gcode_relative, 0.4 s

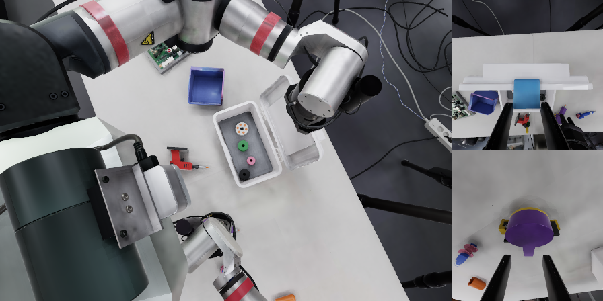R 127 -134 57, 17 -10 -98, 53 85 0, 47. L 426 80 261, 3 1 -100, -7 -100 -1, 43. Camera 182 -23 918, 6 14 -99, 91 -40 0

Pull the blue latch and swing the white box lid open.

T1 G91 G1 X0.0 Y0.0 Z0.0 A0.0 B0.0 C0.0 S47.9
T2 G91 G1 X12.7 Y-0.3 Z-3.8 A-0.4 B0.6 C-0.1 S42.4
